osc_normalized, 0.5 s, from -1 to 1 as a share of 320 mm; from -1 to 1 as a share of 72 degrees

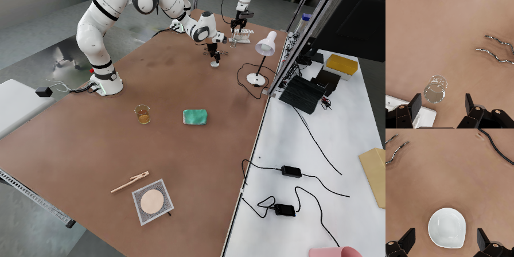R 511 81 58, 23 29 -93, 78 -63 0, 89. L 553 451 148, 0 0 -100, -70 -72 0, 69. Camera 825 -1092 760, -20 55 -81, 90 43 7

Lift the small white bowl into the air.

[0.009, 0.021, -0.120, -0.001, 0.004, -0.008, -1.00, 0.000, 0.000, 0.000, 0.000, 0.000, 0.000, -0.53]
